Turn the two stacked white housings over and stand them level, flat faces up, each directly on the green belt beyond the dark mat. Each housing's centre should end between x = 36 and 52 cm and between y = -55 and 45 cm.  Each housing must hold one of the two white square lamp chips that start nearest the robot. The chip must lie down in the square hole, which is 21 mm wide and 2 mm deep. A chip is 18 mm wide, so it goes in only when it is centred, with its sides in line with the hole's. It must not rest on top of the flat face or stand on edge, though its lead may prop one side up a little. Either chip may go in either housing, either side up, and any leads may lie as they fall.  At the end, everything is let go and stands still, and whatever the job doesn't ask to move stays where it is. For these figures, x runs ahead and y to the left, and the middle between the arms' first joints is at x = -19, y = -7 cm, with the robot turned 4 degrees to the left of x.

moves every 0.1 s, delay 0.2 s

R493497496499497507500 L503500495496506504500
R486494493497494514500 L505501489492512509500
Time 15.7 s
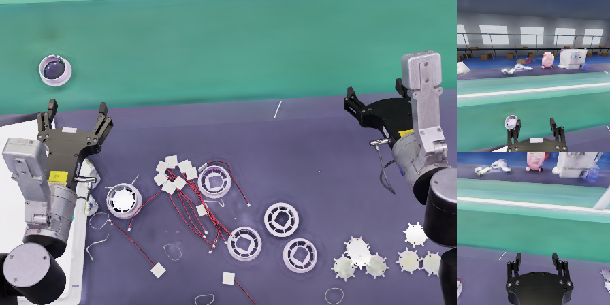C575 R556706331485557581598500519070e588698208 L442702323508525596600498493069e436695181

R486493491496494516500 L504498488491514511500
R486492492497494517500 L504498488491514511500
R486492492497493517500e511495498 L504498489492514511500
R487494491496493516500e515494498 L504498489492514511500
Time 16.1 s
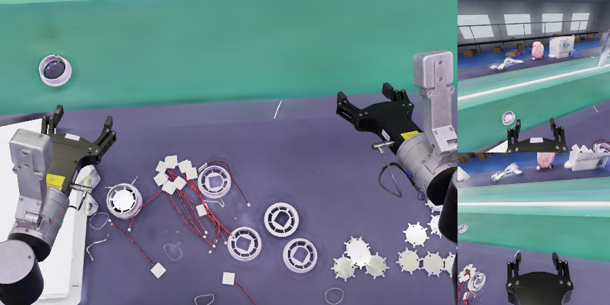C575 R550703328467556576594519527070e588698207 L445703319519538590597506476069e426693182

R489495492496494515500 L504499488492515511500
R487495492496494516500 L503499489492515511500
R486494492496494516500e513494498 L503501489491514511500
R486494492496494516500e518491497 L505501488491514511500
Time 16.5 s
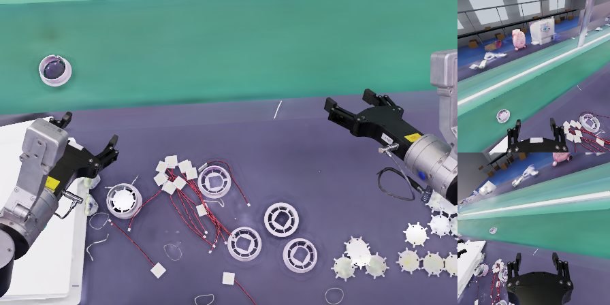C575 R544700324446550568583543534070e591696207 L447703313531553579588515455069e411687187

R488497490496493515500 L505503488491514511500
R486496490496493516500 L504504488491515511500
R486495492496493516500 L503507489491515512500
R485494492496493516500e517491501 L502508489491514512500
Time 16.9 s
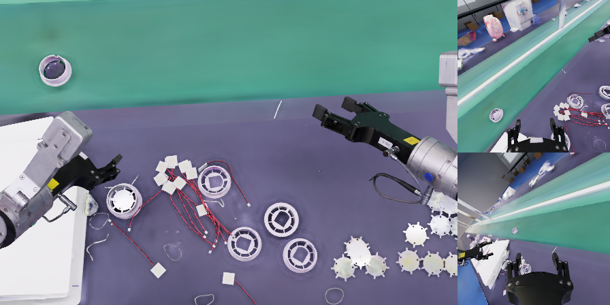C575 R537696320429538559566564539070e595694207 L450705308537568563574519435069e397677196

R485493492496493517500e521489501 L502508489492514511500
R487497490496493515500 L502509489492514511500
R486496491496493516500 L502510490491514511500
R484494491496493516500e507496504 L503510490491514511500e494478532
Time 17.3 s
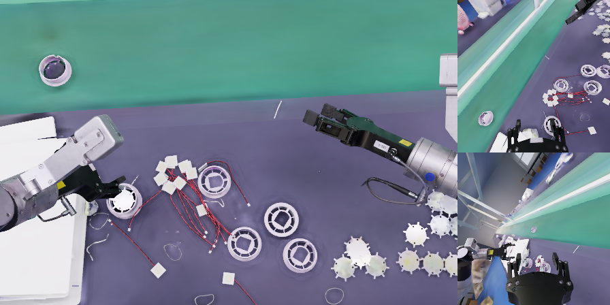C575 R531693316416522549544580540070e600692207 L453709302538582544555518419069e388667207

R484493492496493517500e509495506 L502511491492513511500
R485495491496493516500 L502512490492514511500
R491497496498496509500 L502506495495508506500
R492496497498496508500 L503504497496507505500
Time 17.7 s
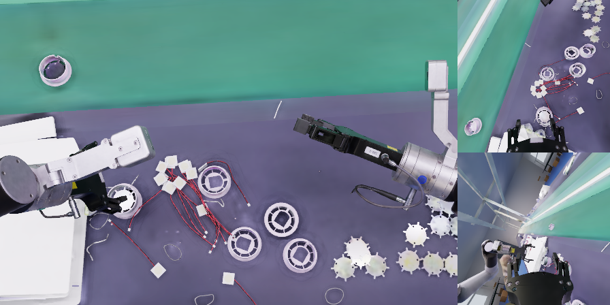C575 R524690312408503539519591538070e601691209 L454714297531592524535513407069e386659219

R491494495498495510500e505497507 L502508493494508507500e502486522
R490495495498496510500e506497506 L504507494495509506500e502483523
R495499497499498505500 L500503499498505504500
R498500499 L500502498498504503500
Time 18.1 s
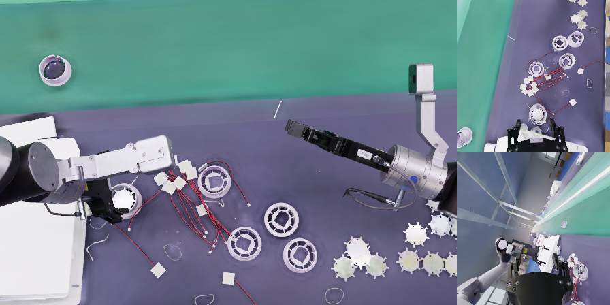C575 R521688309406491533504594535070e601691211 L456717294526596513522507403069e387656227

L501504496496505504500
Re508495503 L502505496496505504500e503488516
Re509494503 L503505496497505504500e502485516
L500504497497506505500
